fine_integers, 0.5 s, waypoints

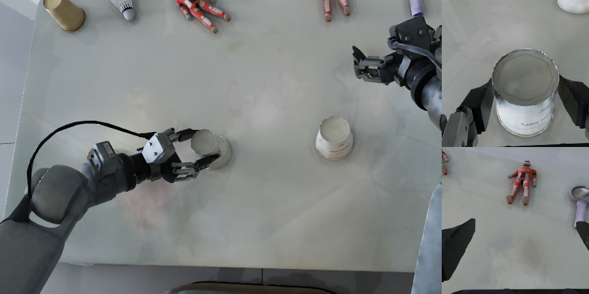R 525 -273 162, 75 31 -58, 40 -92 2, 95. L 369 46 57, 45 -63 -63, -82 -58 0, 57. Camera 146 -200 851, 26 26 -93, 7 -97 -25
52536,-27276,16248,-25943,-5463,-13388,9499,36887,4583,5749,22462,-11600,10693,5704

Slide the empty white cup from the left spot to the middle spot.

46650,-13034,14539,-24103,-8916,-12123,8492,34712,7589,5763,22670,-11326,10817,5452
